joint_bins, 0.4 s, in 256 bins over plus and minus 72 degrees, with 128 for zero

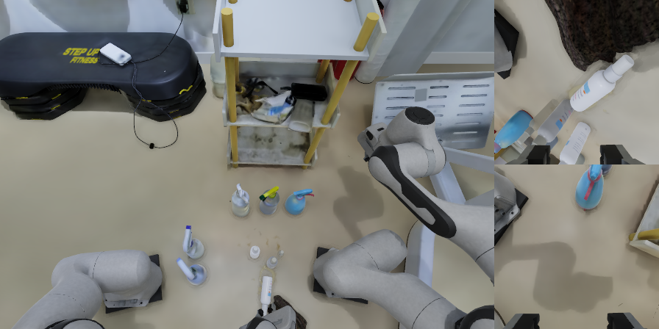R joints -50 -51 -40 -155 -32 108 -56, 311 -478 334, 0 -1 -100, 94 34 0, 46. L joints 82 -33 -120 -134 21 135 59, -119 -94 143, 70 -13 -70, -32 82 -47, 34. Camera -85 -22 1148, 45 -3 -89, -4 -100 1

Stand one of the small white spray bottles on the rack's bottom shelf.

128 128 128 128 128 128 128 148 145 124 106 134 134 129 172 111
